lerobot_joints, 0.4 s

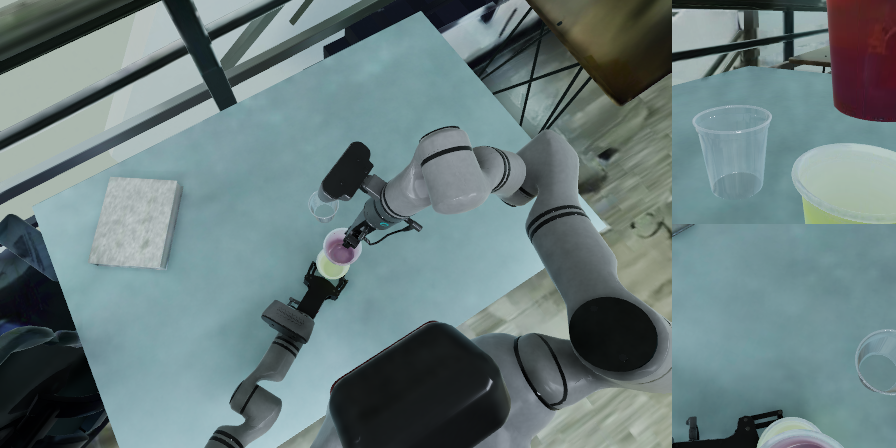R joints 54 90 -97 -114 -109 -112 224, 301 -102 194, 17 24 -96, 46 -88 -14, 3. L joints -10 -104 155 76 158 -17 -183, 283 -45 28, 47 -81 -34, -87 -50 0, 56. Camera 167 14 855, 24 -14 -96, -52 -86 0
{"right_j1.pos": 54.0, "right_j2.pos": 90.2, "right_j3.pos": -96.7, "right_j4.pos": -114.4, "right_j5.pos": -109.2, "right_j6.pos": -112.0, "right_j7.pos": 224.4, "right_grip.pos": 5, "left_j1.pos": -10.4, "left_j2.pos": -104.2, "left_j3.pos": 154.5, "left_j4.pos": 76.4, "left_j5.pos": 157.5, "left_j6.pos": -16.9, "left_j7.pos": -183.0, "left_grip.pos": 87}

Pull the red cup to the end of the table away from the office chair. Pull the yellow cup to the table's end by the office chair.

{"right_j1.pos": 43.9, "right_j2.pos": 81.2, "right_j3.pos": -94.7, "right_j4.pos": -118.7, "right_j5.pos": -105.2, "right_j6.pos": -108.3, "right_j7.pos": 223.3, "right_grip.pos": 2, "left_j1.pos": -3.7, "left_j2.pos": -99.4, "left_j3.pos": 152.3, "left_j4.pos": 84.3, "left_j5.pos": 157.5, "left_j6.pos": -15.1, "left_j7.pos": -180.9, "left_grip.pos": 82}
